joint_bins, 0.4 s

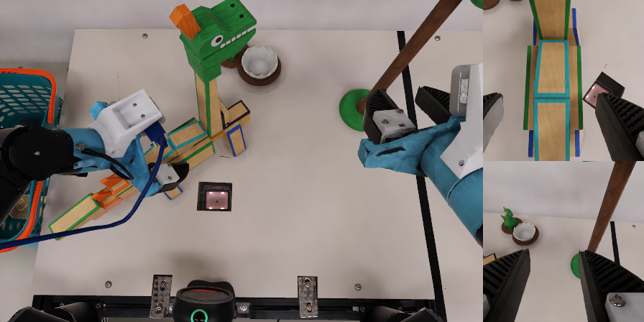R joints 26 56 -66 -21 52 27, 303 -213 320, 83 10 -55, 11 -99 -2, 43. L joints -18 80 -57 -27 48 53, 303 113 140, 33 -45 -83, -81 -58 -1, 85. Camera 117 -22 690, 28 1 -96, 1 -100 0

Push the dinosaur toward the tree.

125 127 125 125 136 130 119 129 128 127 128 128 130 233
